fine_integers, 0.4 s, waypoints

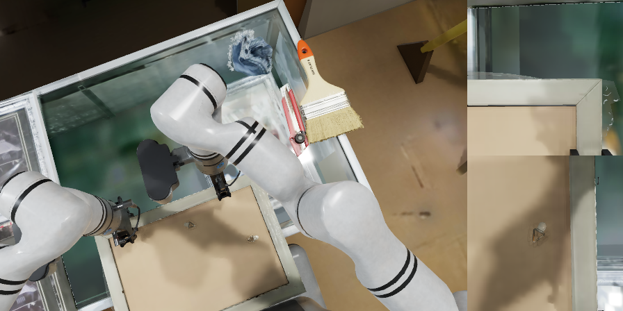R 332 -3 34, -23 0 -97, 97 0 -23, 20. L 328 189 31, -5 0 -100, 100 -1 -5, 25. Camera 248 1 755, 18 -7 -98, -36 -93 0
33189,-350,3423,-21025,-20946,2385,1985,32771,18948,3131,-22015,-21882,580,2480

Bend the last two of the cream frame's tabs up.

33083,-269,3527,-20978,-20944,2419,4192,32771,18948,3131,-22015,-21882,580,2022
